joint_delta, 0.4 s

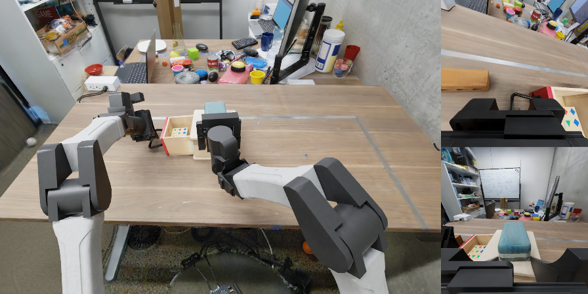R joints 36 128 83 39 30 4, 545 48 119, 99 11 -9, 11 -99 -1, 73. L joints 8 141 117 -20 17 -6, 614 288 31, 72 -18 -67, 1 -96 28, 20. Camera 13 24 621, 69 2 -73, 2 -100 -1

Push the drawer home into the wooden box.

R501528492512501500501 L465470506492467470496
